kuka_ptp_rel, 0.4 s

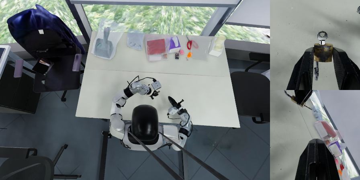R joints 10 -22 -26 0 -10 -52 43, 244 -190 107, 81 58 -8, 39 -43 82, 0. L joints -76 19 -41 9 -84 77 15, 274 -98 106, 13 -63 -76, -88 -43 21, 24. Camera -28 51 1042, 32 1 -95, 4 -100 1

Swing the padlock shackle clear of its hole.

R: PTP_REL {A1 -3.33, A2 -2.26, A3 -1.77, A4 9.07, A5 -0.56, A6 -3.50, A7 -1.18}
L: PTP_REL {A1 -2.90, A2 -2.55, A3 -9.39, A4 4.70, A5 -16.06, A6 1.67, A7 18.51}
L: GRIP(9.3)
